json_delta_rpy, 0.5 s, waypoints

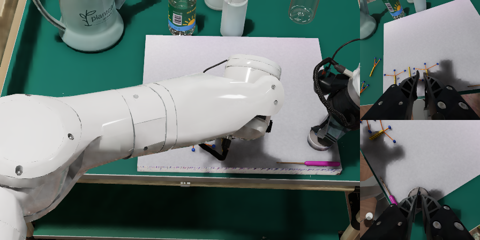R 578 -240 36, 13 23 -97, 86 -51 -1, 12. L 552 -44 82, 41 7 -91, -16 -98 -15, 12. Camera 26 14 870, 56 1 -83, 4 -100 1

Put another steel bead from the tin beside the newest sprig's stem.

{"right": {"position": {"x": 0.7, "y": 0.0, "z": -0.2}, "rotation": {"roll": 0.0, "pitch": -0.1, "yaw": 0.0}, "grip": 0.10}, "left": {"position": {"x": 0.1, "y": -1.1, "z": 2.3}, "rotation": {"roll": -0.2, "pitch": -0.2, "yaw": 0.1}}}
